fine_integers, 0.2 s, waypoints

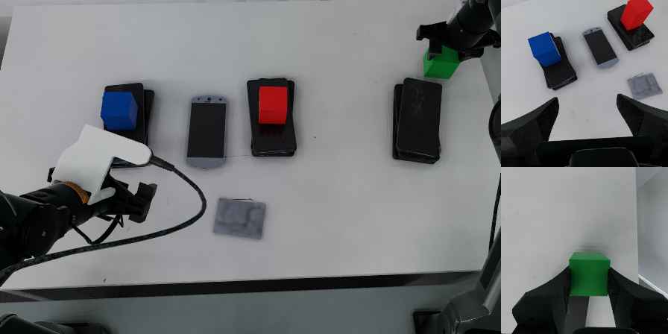R 501 -376 59, 18 -4 -98, -15 -99 1, 48. L 230 196 118, 52 -21 -83, -38 -93 0, 93. Camera -13 11 728, 40 -2 -92, -2 -100 1
50111,-37639,5935,30907,-2372,2926,4763,23007,19570,11778,28476,-5599,8796,9270

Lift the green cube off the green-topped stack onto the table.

50663,-37848,6079,30947,-2310,3245,4253,23000,19569,11770,28480,-5606,8789,9380
